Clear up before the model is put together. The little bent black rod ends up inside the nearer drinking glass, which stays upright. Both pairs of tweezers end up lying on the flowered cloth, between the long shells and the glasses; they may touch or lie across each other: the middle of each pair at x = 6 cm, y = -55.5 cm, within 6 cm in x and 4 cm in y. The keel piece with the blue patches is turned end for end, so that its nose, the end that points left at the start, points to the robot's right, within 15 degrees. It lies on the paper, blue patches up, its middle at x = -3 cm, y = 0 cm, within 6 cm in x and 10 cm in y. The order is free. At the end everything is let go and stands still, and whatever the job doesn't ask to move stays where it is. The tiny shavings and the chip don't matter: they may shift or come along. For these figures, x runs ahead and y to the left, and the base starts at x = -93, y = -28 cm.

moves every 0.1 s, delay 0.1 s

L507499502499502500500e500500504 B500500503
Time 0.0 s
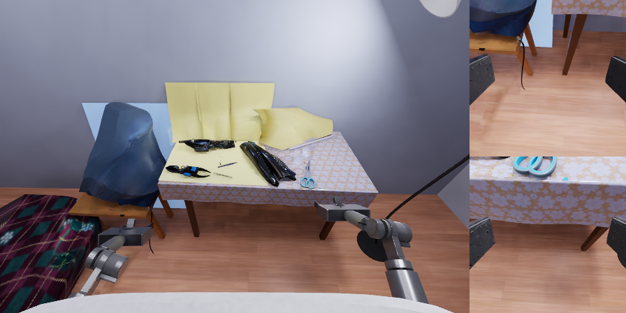C541 R606695392499566575600501500094e611657255 L394710377498567574600502501094e391659240 E500541

L525497507497506500500e499500514
L549492513495513499500e499499527
L572486515493520499500e499497540
L588481509491526500500e499494549
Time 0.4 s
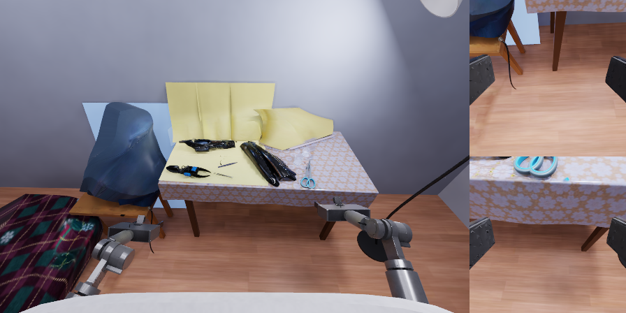C541 R606695392499566575600501500094e611657255 L409709380509572569599500487094e391659248 E500541

L598474500490534503500e499490558
L599469486491539506500e499485562
L592467471491543509500e500480562
L576468457492546511500e501476562
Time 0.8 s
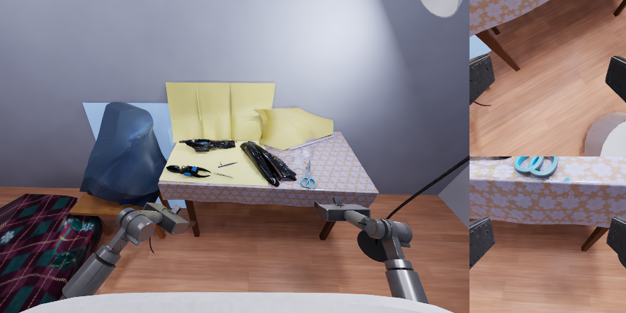C541 R606695392499566575600501500094e611657255 L451698376536582546578500438094e391654271 E500541

L555471449493546513500e500473557
L534475445494545515500e501471552
L515478450496540515500e501472544
L501484458496533514500e501475535
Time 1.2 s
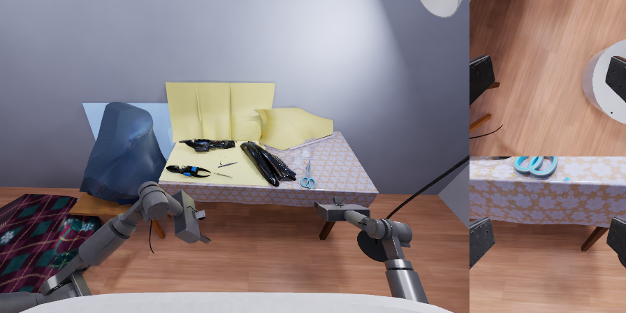C541 R606695392499566575600501500094e611657255 L472686354538592510521502402094e392643294 E500541

L493488469497525511500e501480526
L493493483499514507500e500488514
L495498494500505503500e500495506
L497501499
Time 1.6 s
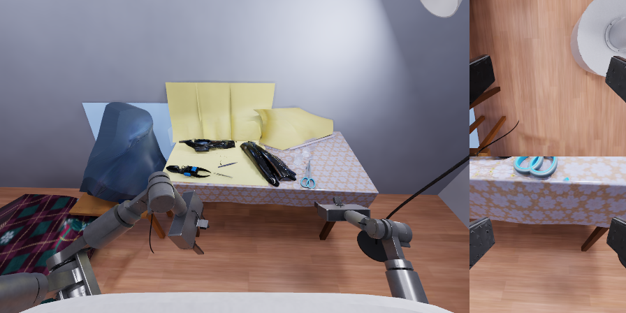C541 R606695392499566575600501500094e611657255 L472681343528596497490500401094e393636304 E500541

L497501500
L498501500
L498501499
L498501499
hold
R493500501499498500500e500499503
R473499503497492499500e499498511
R448497505496483498500e497496520
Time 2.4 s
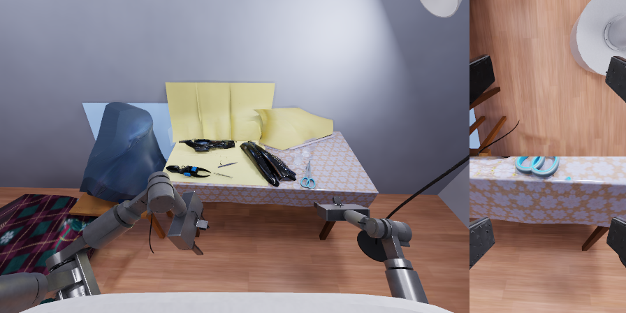C541 R604695392497567574600501503094e611657257 L472681343527596497489500401094e393636304 E500541

R427494504494475497500e496493530
R410491498493468495500e495489539
R404486490493462493500e494486544
R406483479493458491500e494482548
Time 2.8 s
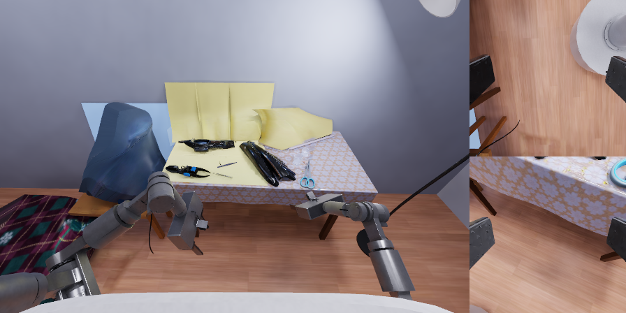C541 R571693392473575561590496543094e609653270 L471681343527596497489500401094e393636304 E500541

R414482468494454490500e494478550
R428481460495452489500e495474550
R447481455495454488500e495472547
R465480456496456488500e496470545
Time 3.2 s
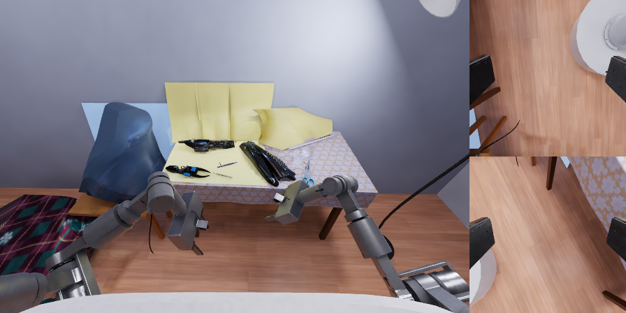C541 R537686377455585527540492591094e607644290 L471681343527596497489500401094e393636304 E500541

R482483458496459489500e497470539
R494483463496464491500e498472533
R502485471496471492500e498476526
R506488480497479494500e498481519
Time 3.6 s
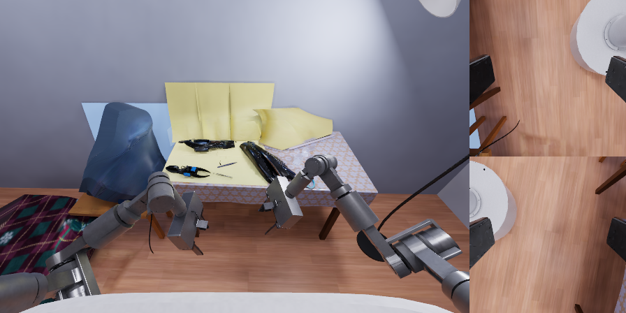C541 R530680359462593496481497598094e606632305 L471681343527596497489500401094e393636304 E500541

R505492489498488497500e500489511
R502497497500496499500e500496504
hold
hold
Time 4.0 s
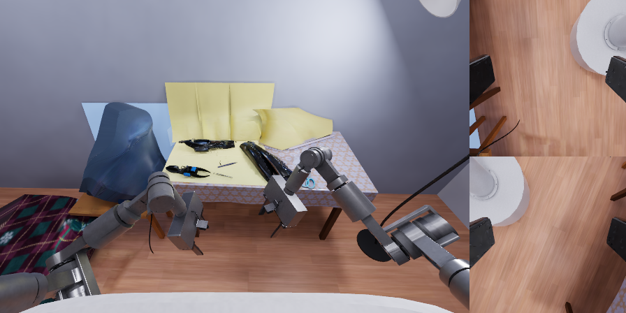C541 R532677355467594488466500594094e606627311 L471681343527596497489500401094e392636304 E500541

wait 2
B504502500
B509504500
B513505500
B517507500
B518507500
B518507500
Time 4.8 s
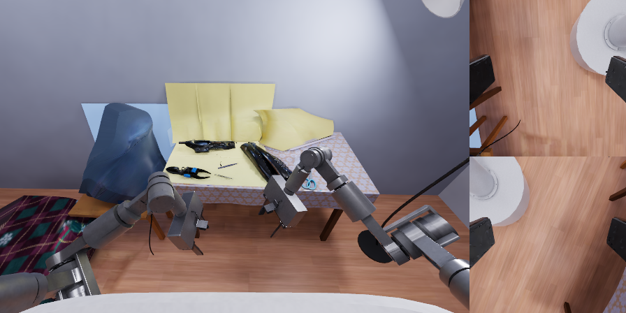C541 R530681355468594488465500594094e605631311 L470685342527596497490500400094e391640302 E500541

B518507500
B518508500
B518508500
B518508500
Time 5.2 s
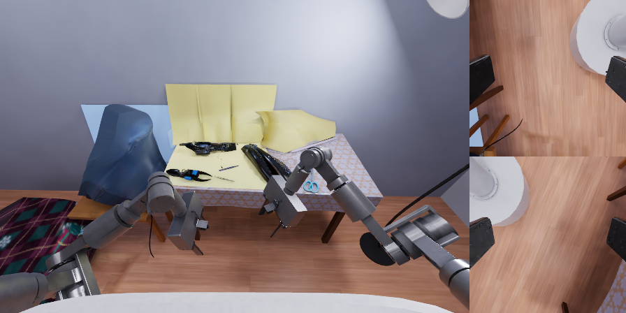C540 R528679360467594488466500594094e602630315 L468683348527596497489500401094e389638310 E500541

B518508500
B518507500
B518507500
B518507500
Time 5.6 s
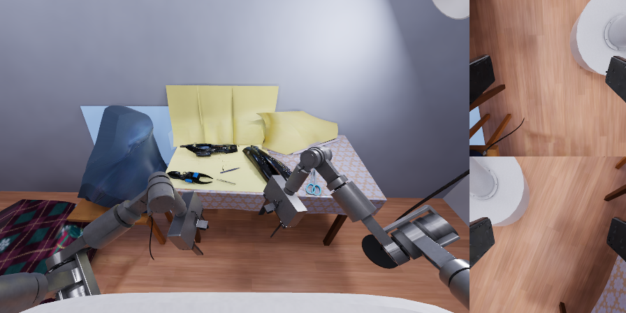C541 R527673356467594488465500594094e601624311 L466677344527596497489500401094e387632305 E500541

B518507500
B518508500
B518508500
B518508500
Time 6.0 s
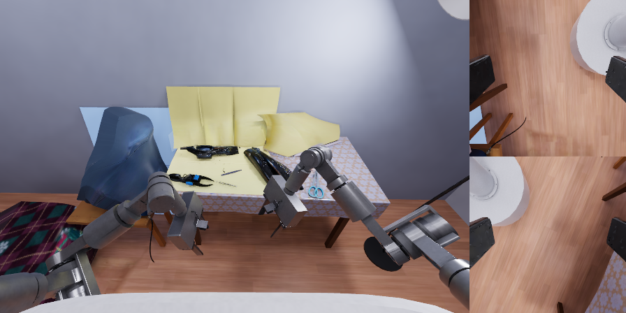C541 R529677358468594488464500593094e604628314 L469681344527596497491500400094e391636304 E500541

B518507500
B518507500
B518507500
B518508500
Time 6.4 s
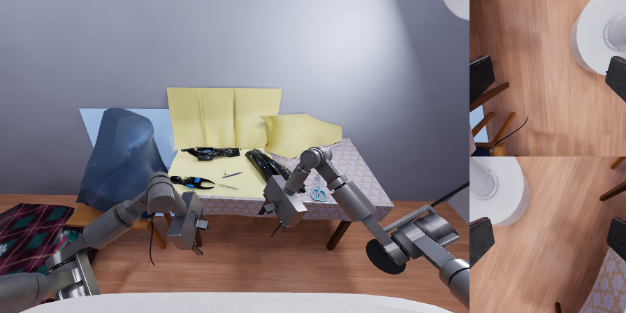C541 R529679358468594488465500594094e604630314 L469683345527596497490500401094e390638306 E500541

B518508500
B518508500
B518507500
B518507500
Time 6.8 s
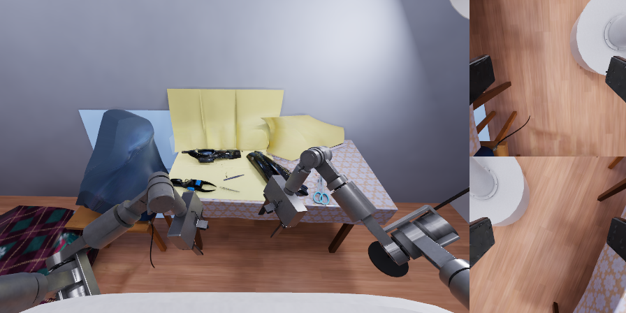C542 R534680350467594488465500594094e608631306 L473684338527596497489500401094e395639298 E500541

B517507500
B517507500
B517508500
B518508500
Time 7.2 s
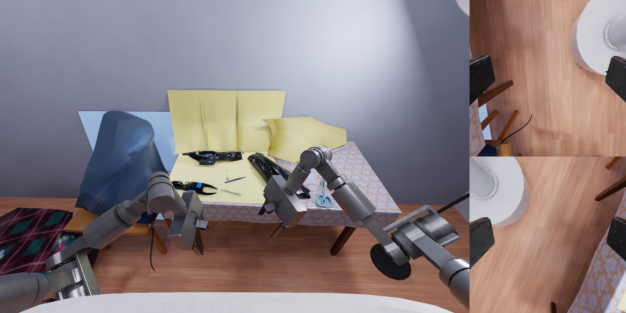C541 R532673353468594488465500594094e607624309 L472677340527596497490500401094e393632300 E500541

B518508500
B518508500
B518507500
B518507500
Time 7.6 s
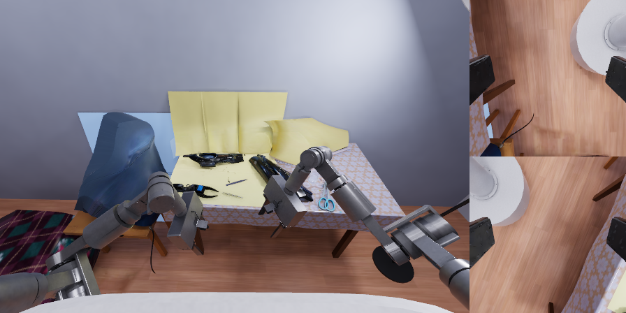C541 R527678356468594488465500594094e602628312 L467682343527596497490500401094e389637304 E500541

B518507500
B518507500
B518508500
B518508500
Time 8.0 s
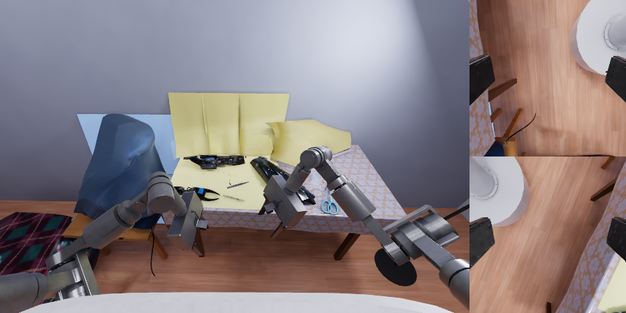C541 R528680355468594488465500594094e603630310 L468684342527596497490500401094e389639303 E500541

B518508500
B518507500
B518507500
B518507500
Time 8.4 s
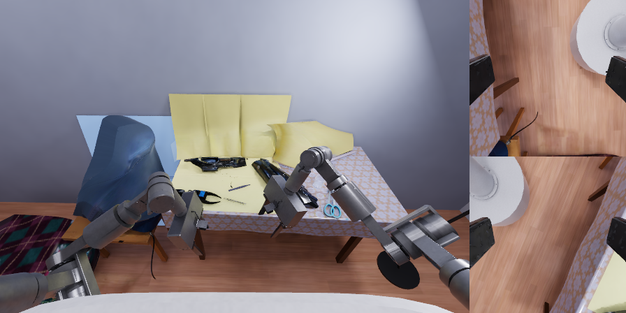C540 R530677357468594488465500594094e604628313 L470681344527596497490500401094e391636305 E500541

B518507500
B518508500
B518508500
B518508500
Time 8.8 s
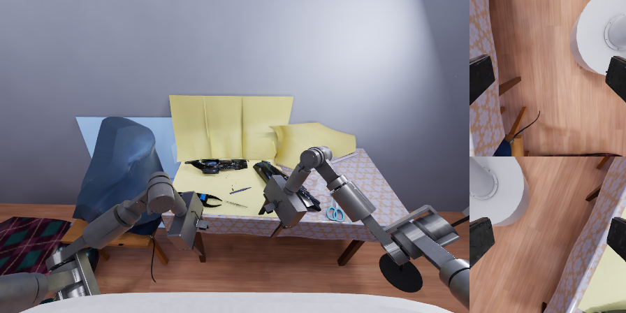C541 R531679358467594488465500594094e606630313 L471683345527596497489500401094e392638306 E500541

B518508500
B518507500
B518507500
B518507500
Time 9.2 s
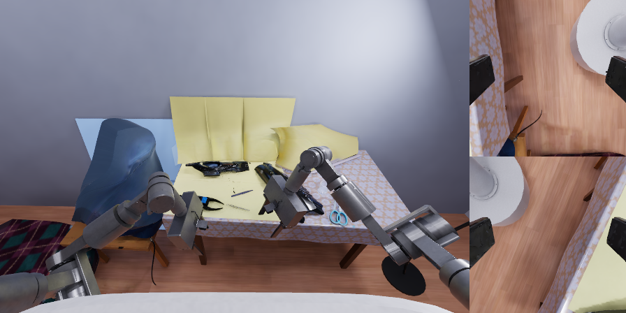C541 R528675356467594488465500594094e602626311 L468679343527596497489500401094e389635304 E500541

B518507500
B518508500
B517508500
B517508500
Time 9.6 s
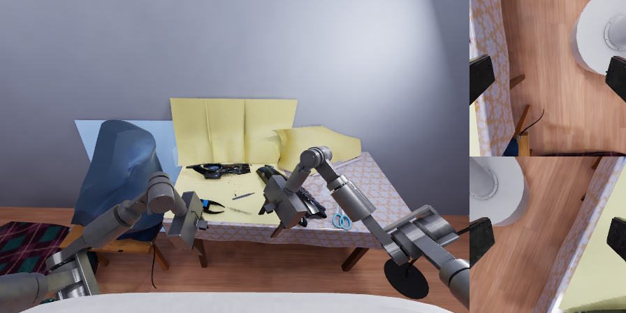C541 R530678356468594488465500594094e604629311 L470683343527596497490500401094e391638304 E500541

B518507500
B518507500
B518507500
B518508500
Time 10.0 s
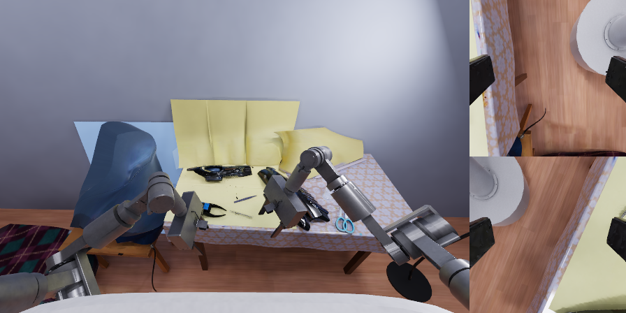C541 R529676355468594488465500594094e604627311 L469680342527596497490500401094e391635302 E500541

B518508500
B518508500
B518507500
B518507500
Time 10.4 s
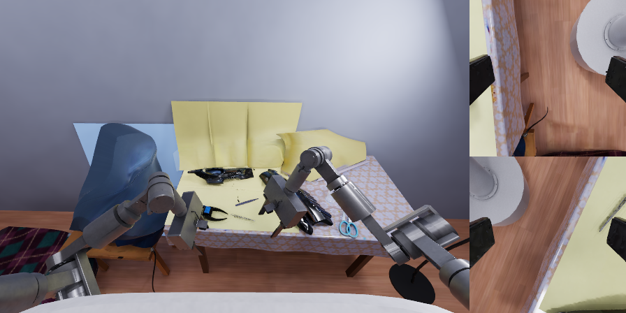C541 R531675359467594488465500594094e605626314 L470679346527596497489500401094e392634307 E500541

B518507500
B518507500
B518508500
B518508500
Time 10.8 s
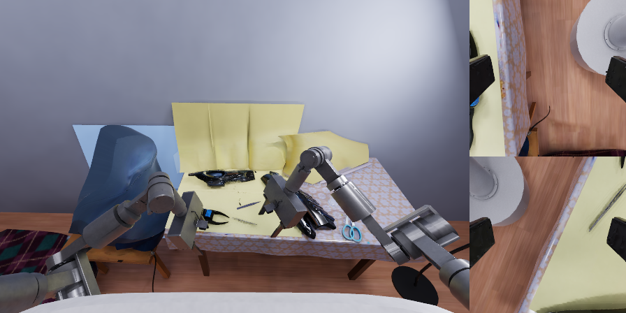C541 R530678359468594488465500594094e604628314 L469682346527596497490500401094e391637306 E500541

B518508500
B518508500
B518507500
B518507500
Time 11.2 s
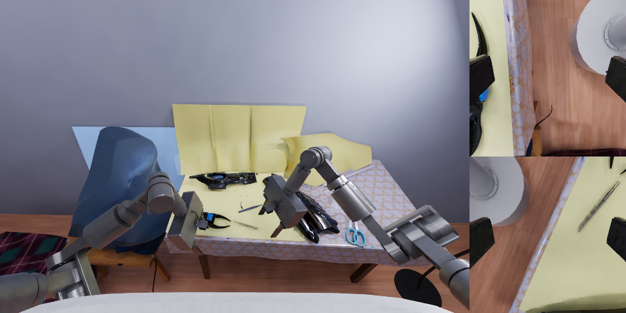C541 R530679352468594488465500594094e604629308 L469683339527596497490500401094e391638300 E500541

B518507500
B518507500
B518508500
B517508500
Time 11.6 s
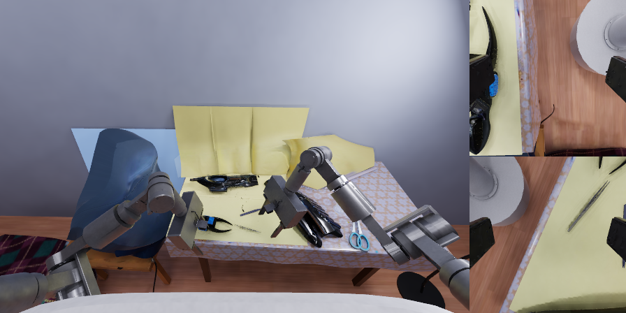C541 R532675356468594488465500594094e606626311 L471679343527596497490500401094e393634303 E500541

B517508500
B517507500
B518507500
B518507500
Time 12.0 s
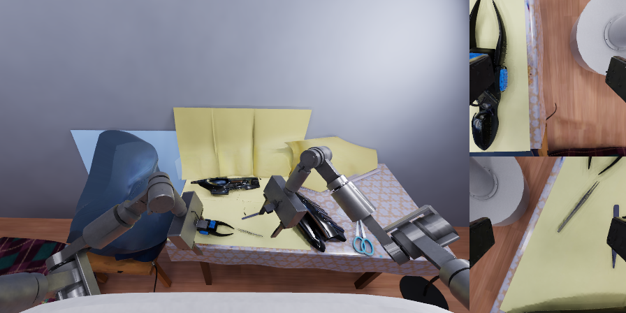C541 R532679353468594488465500594094e606629309 L472683341527596497489500401094e393638301 E500541

B518508500
B518508500
B518508500
B518507500
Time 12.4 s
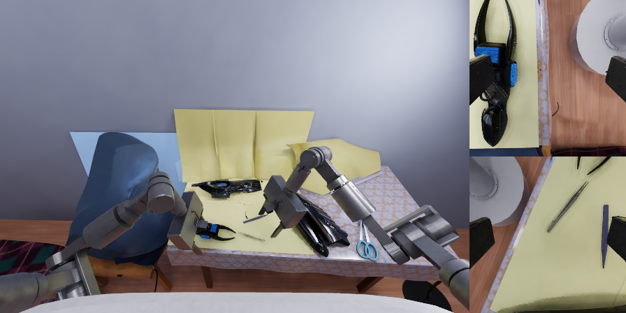C541 R532680355468594488464500593094e607630311 L472684341527596497491500400094e393639301 E500541

B518507500
B518507500
B518507500
B518508500
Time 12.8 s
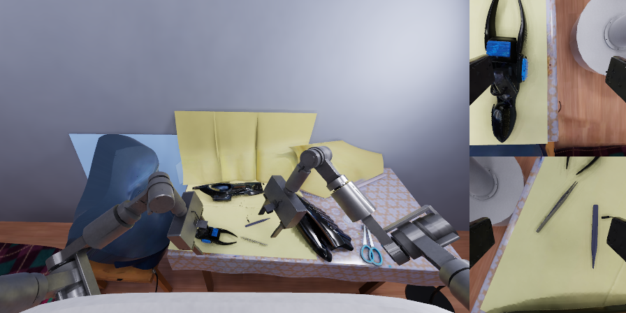C541 R524681355468594488464500593094e599632311 L464685342527596497490500400094e386640302 E500541

B518508500
B518508500
B518508500
B518507500
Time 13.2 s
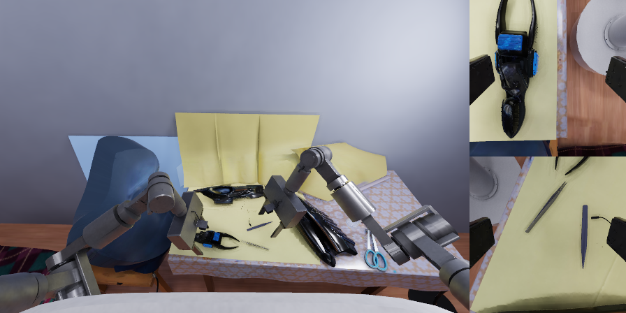C541 R530677356468594488465500594094e604628312 L469681343527596497490500401094e391636304 E500541

B518507500
B518507500
B518507500
B518508500
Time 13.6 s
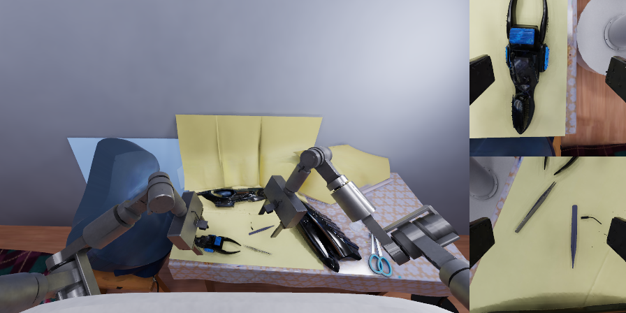C541 R529682359468594488465500594094e604633315 L469686346527596497490500401094e390641307 E500541

B518508500
B518508500
B513506500
B508504500
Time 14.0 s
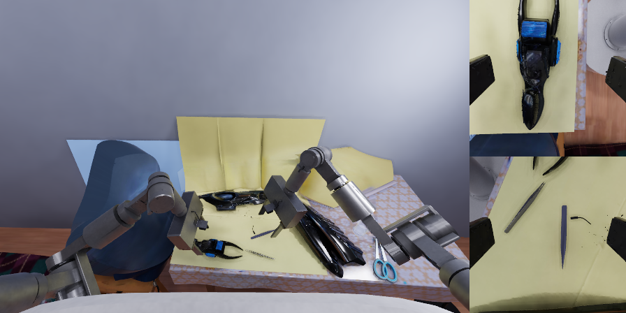C541 R529678357468594488465500594094e603629312 L468682344527596497490500401094e390637304 E500541

hold
hold
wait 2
R498516504500501498500e493502499
R495552512502502492500e480508494
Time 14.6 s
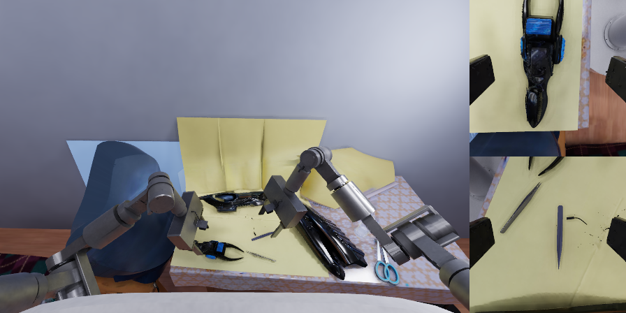C541 R532679356468594488465500593094e605629311 L472682343527596497490500400094e393637303 E500541

R497577514504502487500e471511490
R500564507504501489500e476510490
R501526501502500496500e491505495
R499504499
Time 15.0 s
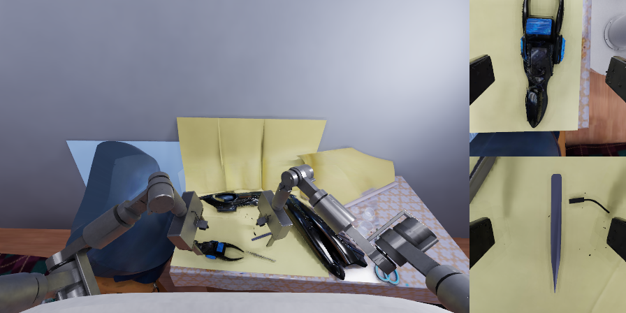C541 R531704360482598493466501594094e597632308 L472682343527596497490500400094e393637303 E500541

hold
hold
hold
R500502501501500496460
R500504502502500493460
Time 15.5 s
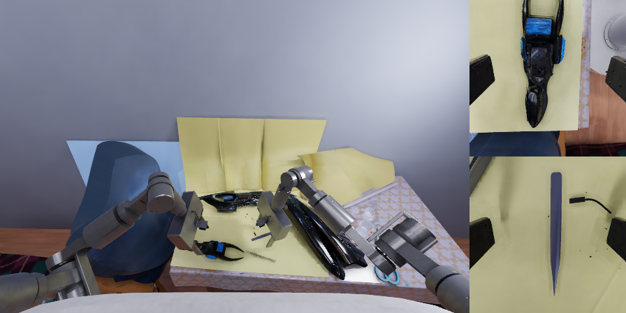C541 R531705360483598494466500594084e596633308 L472682343527596497490500400094e393637303 E500541

R499504503503500492460
R500504503503500492474
R499504502503500492490
R500503502503500492500
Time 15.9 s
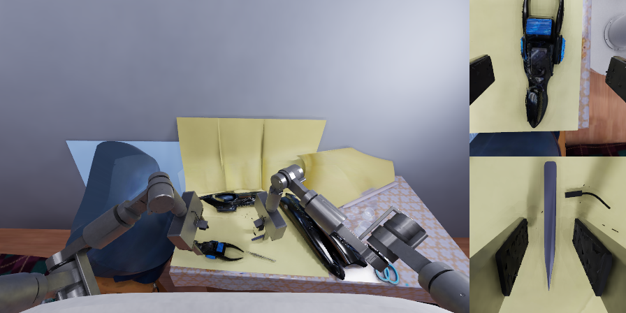C541 R531706362494600498466500594036e591631309 L472682343527596497490500400094e393637303 E500541

R499506501502500495500
R499510500e491505493
R500509500e493506493
R499506499
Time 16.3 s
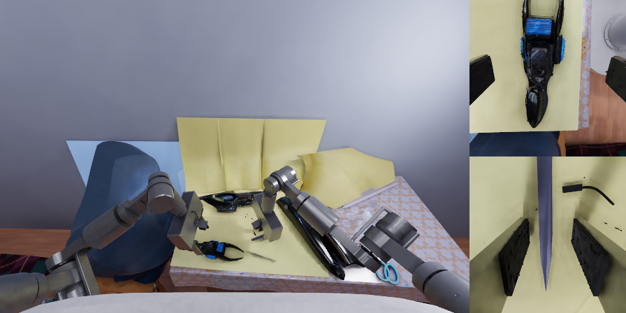C541 R531709362500600500467500594034e587631309 L472682343527596497490500400094e393637303 E500541

R500503500
R500501500
R500501500500500500466
R500501500500500500466
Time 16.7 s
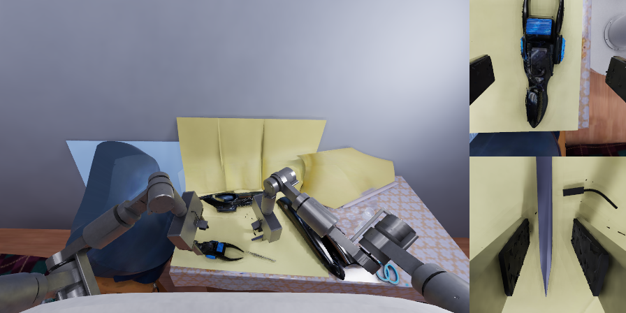C541 R531710362500600500467500594024e586631308 L472682343527596497490500400094e393637303 E500541

R500500500500500500486
R500500500500500500490
R500501500500500500490
R500500500500500500490
R501494501
R500489500
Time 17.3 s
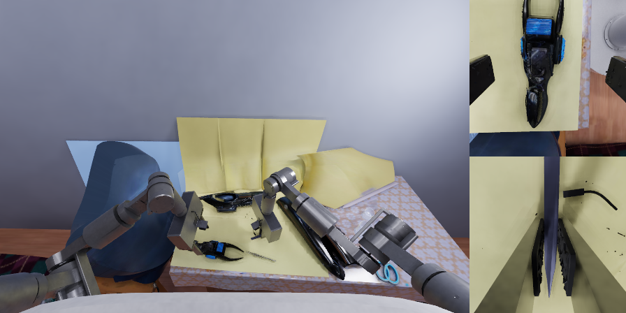C541 R531710362500600500467500594010e586631308 L472682343527596497490500400094e393637303 E500541

R500487500
R500486500
R500487500e497501498
R500487500e497501498
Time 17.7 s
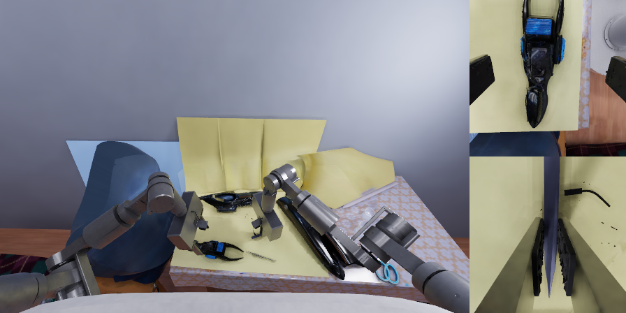C541 R531705362500600500466500594010e587631309 L472682343527596497490500400094e393637303 E500541

R500486501
R500486500
R500487500
R500486500
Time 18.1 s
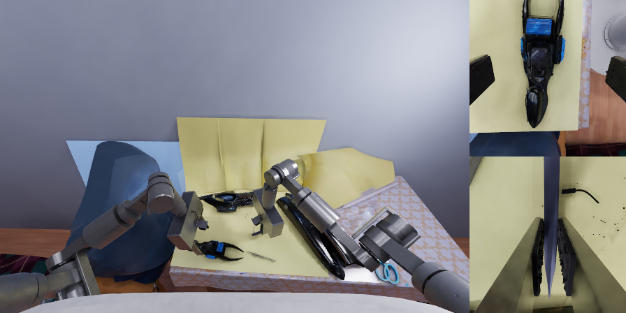C541 R531699362500600500466500594010e586630309 L472682343527596497490500400094e393637303 E500541

R500486500
R500487501
R500486501e495500499
R500486500e495500498
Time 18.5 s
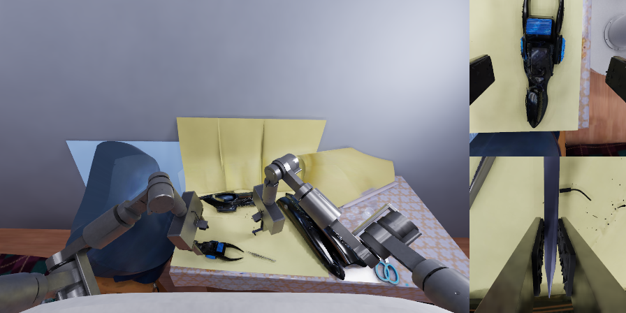C541 R531693362500600500466500594010e586629311 L472682343527596497490500400094e393637303 E500541

R500492500
hold
hold
hold
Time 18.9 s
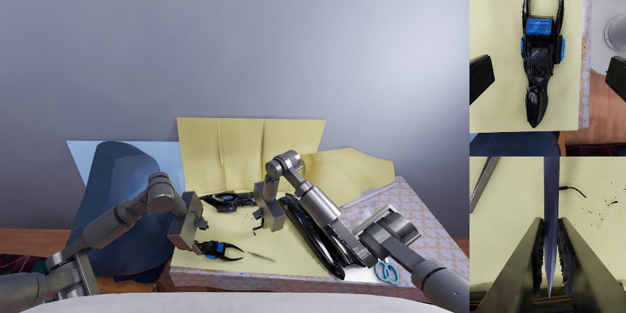C541 R531690362500600500467500594010e586629310 L472682343527596497490500400094e393637303 E500541

R505500504500503501491e502500500
R519499514500512501491e508501500
R540498526501523501491e516502500
R562499534501533502491e524504499
R581500536500540502491e529505498
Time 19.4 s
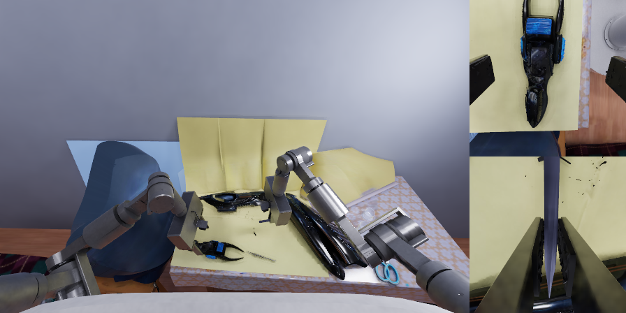C541 R543689370498600501490499600010e590629310 L471682343527596497490500400094e393637303 E500541

R594501533500543501491e532503497
R602503525500545500491e534503496
R606504515499545500491e535502495
R603505505498541500491e534501495
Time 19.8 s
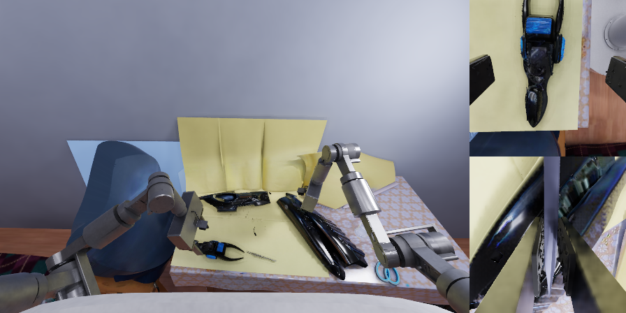C541 R583690383498600503554499584010e603631309 L471682343527596497490500400094e393637303 E500541

R588504498498535500491e529500495
R568504494498527499491e522500495
R541502495499516499491e513500497
R515501498500505500491e505501498
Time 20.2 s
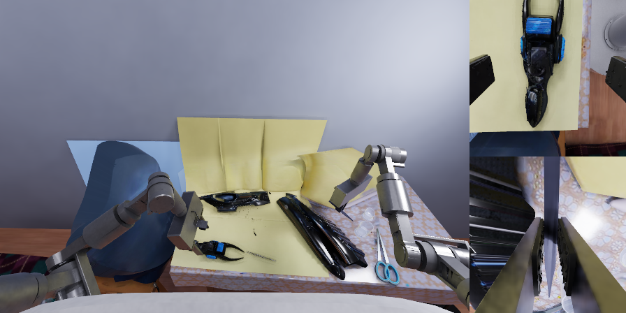C541 R617691382500600500586500551010e614631307 L472682343527596497490500400094e393637303 E500541

R503501499
hold
hold
hold
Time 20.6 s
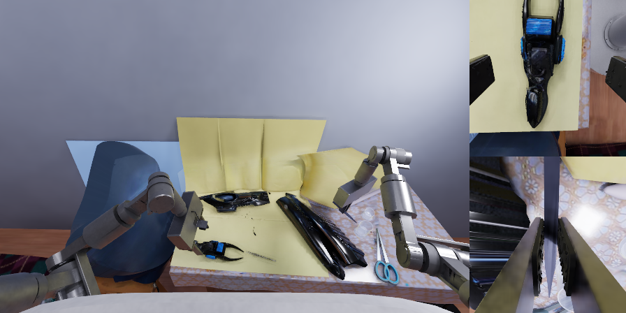C541 R619692382500600500587500548010e615631307 L472682343527596497490500400094e393637303 E500541

hold
R500505500
R500511500
R500513499
R499513499
R499513499
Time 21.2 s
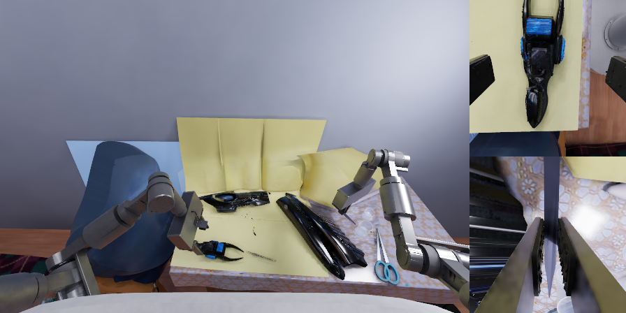C541 R619696382500600500588500548010e615632306 L472682343527596497490500400094e393637303 E500541

R500513499
R500513499
R499513499
R499513499
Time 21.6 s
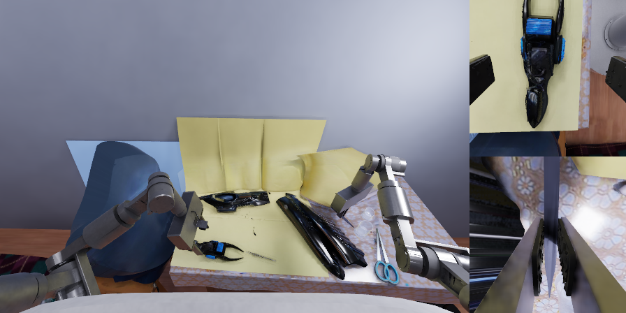C541 R619701382500600500588500548010e615633305 L472682343527596497490500400094e393637303 E500541

R500513499
R500513499
R500512500
R499508500
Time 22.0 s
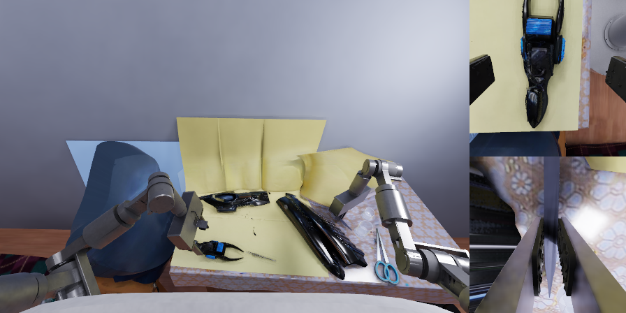C541 R619707381500600500588500548010e615634304 L472682343527596497490500400094e393637303 E500541

R500505500
R500502500500500500514
R500500500500500500512
hold
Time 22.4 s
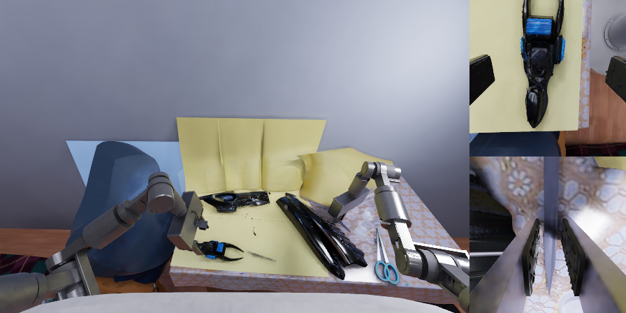C541 R619709381500600500588500548020e615634304 L472682343527596497490500400094e393637303 E500541

hold
hold
hold
R500495500
R500489500
